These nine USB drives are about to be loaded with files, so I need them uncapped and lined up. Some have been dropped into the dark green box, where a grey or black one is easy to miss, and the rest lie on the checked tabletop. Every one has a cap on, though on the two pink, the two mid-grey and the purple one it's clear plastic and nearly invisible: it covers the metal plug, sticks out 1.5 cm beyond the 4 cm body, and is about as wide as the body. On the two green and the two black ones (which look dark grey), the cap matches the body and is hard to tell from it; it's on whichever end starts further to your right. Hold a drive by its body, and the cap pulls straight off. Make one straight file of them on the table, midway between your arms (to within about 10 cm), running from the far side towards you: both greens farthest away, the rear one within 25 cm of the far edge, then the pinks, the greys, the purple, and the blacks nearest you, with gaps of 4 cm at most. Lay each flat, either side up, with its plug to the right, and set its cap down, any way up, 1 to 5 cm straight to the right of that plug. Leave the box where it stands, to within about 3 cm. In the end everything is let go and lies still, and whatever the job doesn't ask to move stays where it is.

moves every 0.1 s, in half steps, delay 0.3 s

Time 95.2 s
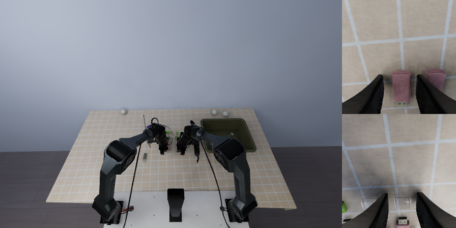C551 R508713352473596500495498400034 L489709350511599501511498599033

R505468491 L468468487499548502500
R506468485496500502500 L468470487499548502500
R508464482 L467474486498548503500
R507462479496500502500 L465474485499550502500
R508464477496502502500 L463476484497550501500
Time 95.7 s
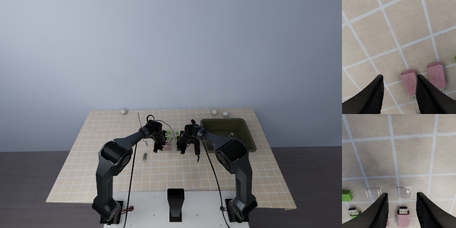C551 R508707352472596501495500400034 L482704348509600497545498589033

R509466475495502504500 L463478484497550501500
R509472473 L461482480496548500500
R507476472 L462482478496548500500
R502482471495500504500 L460484477497548501500
R499486469495500504500 L462484478498548499500
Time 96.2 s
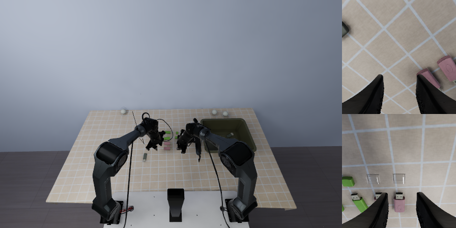C551 R508701350470595502495500400034 L476700346508599493572499569033

R495488468495500504500 L461488480498548499500
R494490469 L459488479499550497500
R493490471 L459490479499550497500
R492492474 L459492479498550496500
R493498480 L461494480497548498500
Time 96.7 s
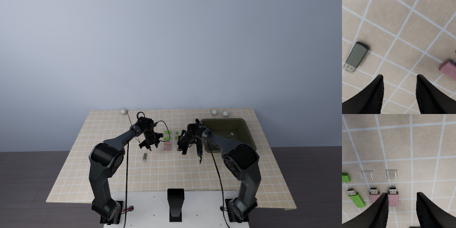C551 R508699346469595501495499400034 L469698343507599490589499545033

R495502485 L462498478497548498500
R495506488 L462502478495548497500
R494508490498502503500 L465504480495544497500
R496506491 L473502482495534497500
R498506492 L481504485494522499500
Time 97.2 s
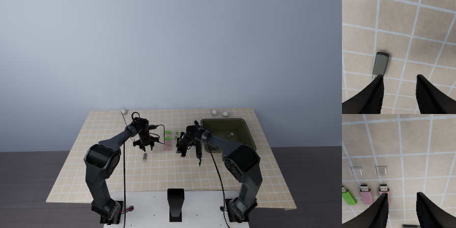C551 R507699344469595500496499400034 L461698341505599487599497513033

R498506492 L485508487493514501500
R499508490 L486512488493510501500
R499510490 L486516488492508502500
R499510490 L487518486492508502500
R499508490 L489516487492508502500
